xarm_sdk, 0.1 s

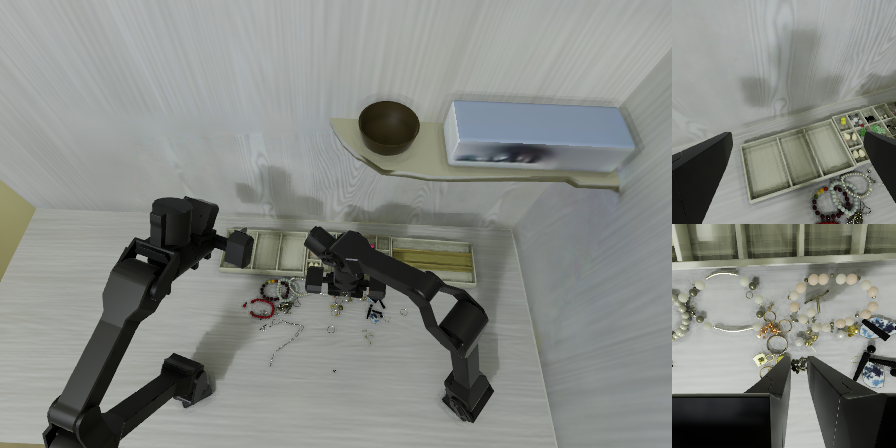R 231 -33 55, -2 -2 -100, -5 -100 2, 9. L 281 226 295, 75 -23 -62, -30 -95 -1, 86. Camera -91 -5 986, 49 0 -87, 4 -100 2
right.set_servo_cartesian([230.6, -32.6, 54.9, 179.0, 1.1, -3.2])
right.set_gripper_position(92)
left.set_servo_cartesian([280.8, 225.8, 295.3, -178.7, -51.9, -18.4])
left.set_gripper_position(850)

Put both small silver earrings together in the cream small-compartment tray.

right.set_servo_cartesian([282.6, -25.1, 57.1, 179.0, 1.0, -2.4])
right.set_gripper_position(53)
left.set_servo_cartesian([281.0, 225.8, 295.0, -178.8, -51.9, -18.4])
